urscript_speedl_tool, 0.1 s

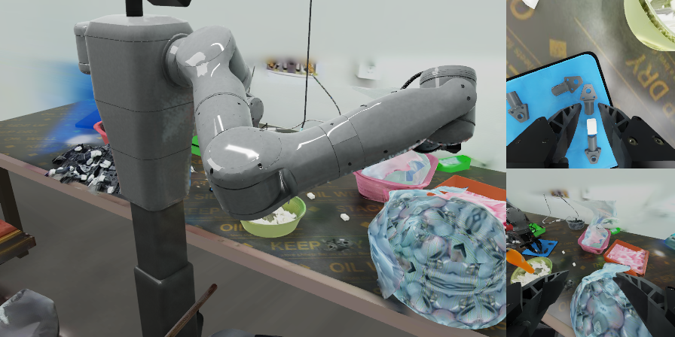R 328 311 807, 18 56 81, 98 0 -21, 79. L -7 609 1230, 8 99 -13, -61 -5 -79, 28. Camera 626, 0 40 92, 100 0 0

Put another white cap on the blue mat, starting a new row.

speedl(in_tool([0.000, 0.000, 0.000, 0.00, 0.00, 0.00]), a=5) # right
rq_move(0) # right
speedl(in_tool([0.011, 0.010, -0.059, -0.01, 0.01, -0.09]), a=5) # left
rq_move(165) # left
